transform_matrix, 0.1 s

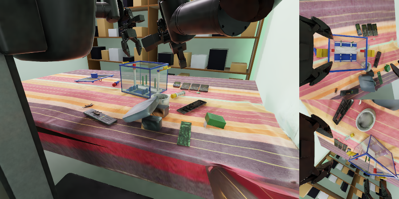R 412 -314 217, 79 0 -61, 54 46 70, 92. L 555 -25 201, -9 -30 -95, -96 29 0, 92. Camera -361 -415 321, 88 28 -38, 31 -95 0
right matrix: -0.282 0.543 0.791 0.412 0.888 0.460 0.001 -0.314 -0.363 0.703 -0.611 0.217; gripper: 0.092
left matrix: -0.276 -0.957 -0.086 0.555 -0.911 0.289 -0.296 -0.025 0.308 -0.003 -0.951 0.201; gripper: 0.092

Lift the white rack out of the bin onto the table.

right matrix: -0.391 0.392 0.833 0.441 0.734 0.679 0.024 -0.326 -0.556 0.620 -0.553 0.225
left matrix: -0.275 -0.958 -0.086 0.555 -0.911 0.288 -0.294 -0.025 0.307 -0.003 -0.952 0.201
